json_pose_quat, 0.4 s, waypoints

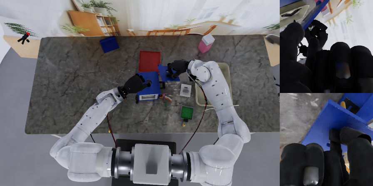R 502 -121 173, -39 60 -70, -92 -20 34, 9, tips -2 -135 206, 2 -143 192, -25 -123 111, 3 -113 108, 6 -116 93. L 426 20 207, 18 -72 -67, 46 -54 71, 20, tips 19 140 195, 28 165 186, -4 137 98, 19 125 96, 23 129 78. Camera -14 32 1277, 34 2 -94, 4 -100 0
{"right": {"position": [0.502, -0.121, 0.173], "rotation": [0.095, -0.677, 0.626, 0.375], "gripper": 0.009, "thumb": [-0.002, -0.135, 0.206], "index": [0.002, -0.143, 0.192], "middle": [-0.025, -0.123, 0.111], "ring": [0.003, -0.113, 0.108], "little": [0.006, -0.116, 0.093]}, "left": {"position": [0.426, 0.020, 0.207], "rotation": [0.408, 0.877, 0.254, -0.013], "gripper": 0.020, "thumb": [0.019, 0.140, 0.195], "index": [0.028, 0.165, 0.186], "middle": [-0.004, 0.137, 0.098], "ring": [0.019, 0.125, 0.096], "little": [0.023, 0.129, 0.078]}}

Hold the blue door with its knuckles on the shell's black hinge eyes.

{"right": {"position": [0.478, -0.091, 0.210], "rotation": [0.090, -0.656, 0.598, 0.452], "gripper": 0.000}, "left": {"position": [0.443, 0.023, 0.225], "rotation": [0.470, 0.840, 0.264, -0.054], "gripper": 0.024, "index": [0.029, 0.165, 0.186]}}
